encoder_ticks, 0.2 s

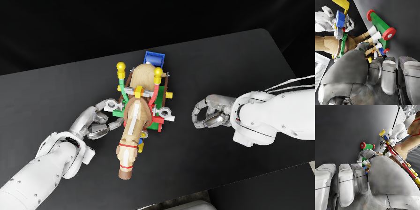R joints 121 -35 -64 106 -10 -20 -7, 401 -107 110, -21 65 -73, -78 34 53, 0, tips -33 -97 186, -33 -100 187, -18 -80 94, 2 -81 88, 23 -81 82. L joints 65 -45 -8 72 -44 -12 21, 485 116 81, 4 -92 -40, 97 14 -22, 32, tips -41 80 195, -40 119 195, -17 77 97, 3 78 91, 24 78 85. Camera 265 36 727, 33 -7 -94, -21 -98 0
3421,1655,1316,3251,1930,1817,1964,0,-33,-97,186,-33,-100,187,-18,-80,94,2,-81,88,23,-81,82,2783,1531,1956,2863,1550,1910,2291,32,-41,80,195,-40,119,195,-17,77,97,3,78,91,24,78,85

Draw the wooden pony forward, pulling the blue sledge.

3421,1655,1316,3251,1930,1817,1964,0,-33,-97,186,-33,-100,187,-18,-80,94,2,-81,88,23,-81,82,2812,1561,1919,2862,1442,1842,2275,34,-41,80,195,-40,119,195,-17,77,97,3,78,91,24,78,85
